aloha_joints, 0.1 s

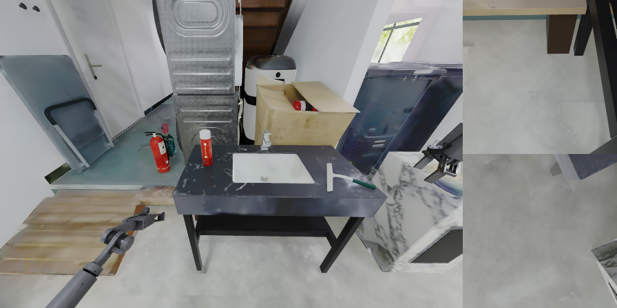R joints -81 16 115 -54 85 114 -80, 524 -728 177, 9 17 -98, 88 -47 0, 81. L joints 74 105 -94 -80 10 43 -18, 617 413 -173, 77 -3 -64, -4 -100 1, 81. Torso joints 51. Base. Camera 55 -1 560, 85 0 -53, 0 -100 0
[1.284, 1.829, -1.634, -1.394, 0.168, 0.742, -0.307, 1.00, -1.405, 0.278, 2.010, -0.940, 1.492, 1.987, -1.404, 1.00, 0.051, 0.000, 0.000, 0.000]

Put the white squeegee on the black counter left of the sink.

[1.284, 1.829, -1.634, -1.394, 0.168, 0.742, -0.307, 1.00, -1.405, 0.278, 2.010, -0.940, 1.492, 1.987, -1.404, 1.00, 0.051, 0.009, 0.005, 0.000]
